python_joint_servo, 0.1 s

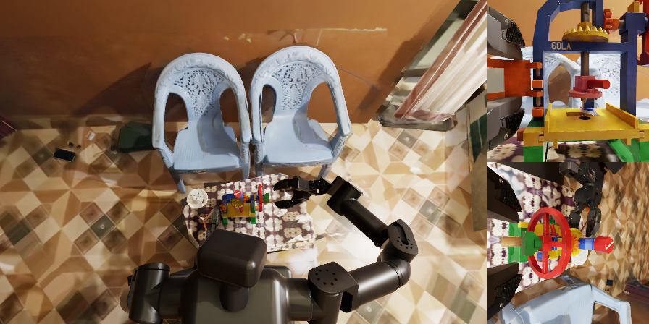R joints -51 -67 73 -100 -35 0 50, 404 -156 257, 1 77 -64, 100 4 7, 55. L joints -1 32 -69 -92 -44 48 45, 376 115 141, 99 -15 -1, -1 1 -100, 52. Camera 35 -27 1405, 43 2 -90, 2 -100 -1
right.servo_j([-0.895, -1.175, 1.275, -1.747, -0.605, 0.004, 0.873])
right.gripper.move(0.055)
left.servo_j([-0.019, 0.554, -1.206, -1.600, -0.768, 0.846, 0.791])
left.gripper.move(0.052)

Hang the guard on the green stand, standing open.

left.servo_j([-0.020, 0.543, -1.202, -1.571, -0.758, 0.830, 0.806])
left.gripper.move(0.010)
